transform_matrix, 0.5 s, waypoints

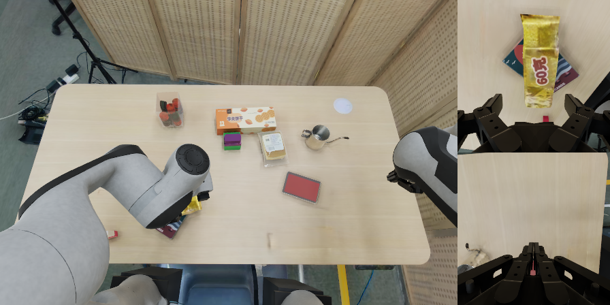R 389 -449 224, -1 0 -100, -100 1 1, 1. L 287 184 123, -10 35 -93, -94 -33 -2, 85. Camera 161 -7 872, 37 2 -93, 9 -100 1
right matrix: -0.008 -1.000 -0.007 0.389 -1.000 0.008 0.000 -0.449 0.000 0.007 -1.000 0.224; gripper: 0.001
left matrix: 0.315 -0.944 -0.097 0.287 -0.879 -0.328 0.346 0.184 -0.358 -0.023 -0.933 0.123; gripper: 0.085

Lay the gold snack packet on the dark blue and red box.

right matrix: -0.022 -1.000 -0.006 0.389 -1.000 0.022 0.007 -0.449 -0.006 0.006 -1.000 0.224; gripper: 0.000
left matrix: 0.306 -0.945 -0.116 0.278 -0.887 -0.327 0.325 0.182 -0.345 0.003 -0.939 0.129
